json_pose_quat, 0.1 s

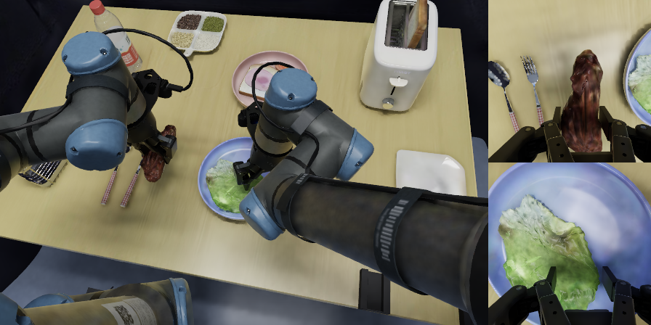R 372 97 23, -13 21 -97, 49 -84 -24, 58. L 371 323 97, 0 0 -100, -15 -99 0, 49. Camera 64 0 750, 43 17 -89, 19 -98 -9
{"right": {"position": [0.372, 0.097, 0.023], "rotation": [0.118, -0.958, -0.260, 0.034], "gripper": 0.058}, "left": {"position": [0.371, 0.323, 0.097], "rotation": [0.000, -0.997, 0.075, 0.000], "gripper": 0.049}}

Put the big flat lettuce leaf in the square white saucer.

{"right": {"position": [0.370, 0.102, 0.022], "rotation": [0.119, -0.958, -0.259, 0.033]}, "left": {"position": [0.369, 0.314, 0.097], "rotation": [0.000, -0.998, 0.068, 0.000], "gripper": 0.029}}
